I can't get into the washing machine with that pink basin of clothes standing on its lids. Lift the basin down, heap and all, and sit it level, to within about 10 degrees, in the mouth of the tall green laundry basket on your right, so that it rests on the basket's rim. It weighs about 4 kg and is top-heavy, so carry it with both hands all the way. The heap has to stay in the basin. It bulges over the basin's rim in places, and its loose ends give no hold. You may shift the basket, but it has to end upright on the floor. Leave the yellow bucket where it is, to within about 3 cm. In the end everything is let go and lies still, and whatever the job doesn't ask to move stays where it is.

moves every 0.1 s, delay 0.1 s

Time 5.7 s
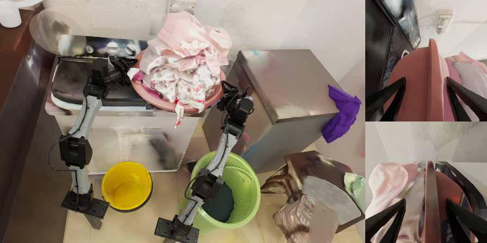C553 R581682440468499595500600501074 L484687458573504568501400505073

R507511507497503502460 L498488501503498500460
R506511505497503501460 L498489500502498500460
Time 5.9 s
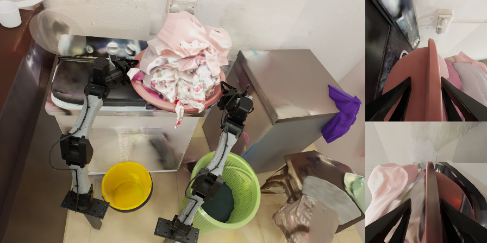C553 R581682441469500595500600500045 L485686459572503569501400504045

R505509505498502501465 L499493499501500500465
R504505505499502501475 L500497498499501500475
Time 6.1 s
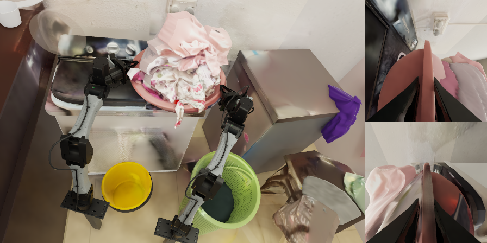C553 R582684441469502595499600497021 L484684460571501571500400501021

R503502504501502500484 L501502498498502501485
R503502504501502500484 L501502498498501501485
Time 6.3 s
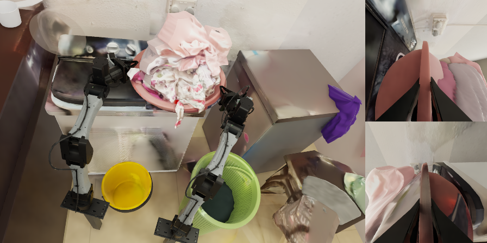C553 R582684441469503595499600497017 L484683460571500571499400501015

R503502504501502500484 L501502498498501501485
R503502504 L501502498
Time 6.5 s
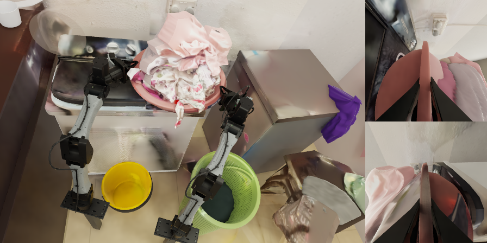C553 R582684441469503595498600497017 L484683460571500571499400501015

R503501504 L501502498
R503502504 L501502498
